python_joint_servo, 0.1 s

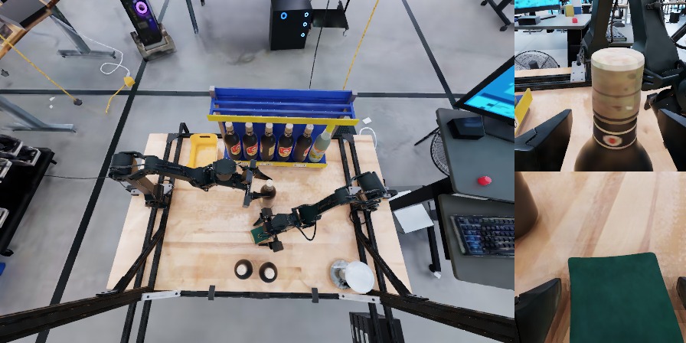R joints 18 116 50 31 0 1, -141 5 18, -24 77 -59, 95 30 1, 80. L joints 7 96 48 36 13 3, 11 -30 199, -12 -97 -19, -99 12 0, 57. Camera -252 7 929, 41 1 -91, 2 -100 0
right.servo_j([0.316, 2.024, 0.865, 0.541, -0.004, 0.022])
right.gripper.move(0.080)
left.servo_j([0.124, 1.671, 0.837, 0.628, 0.222, 0.059])
left.gripper.move(0.057)

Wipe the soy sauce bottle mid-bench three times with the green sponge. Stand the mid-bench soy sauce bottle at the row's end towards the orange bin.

right.servo_j([0.318, 2.037, 0.877, 0.547, 0.002, 0.024])
left.servo_j([0.120, 1.682, 0.847, 0.632, 0.211, 0.050])
left.gripper.move(0.056)
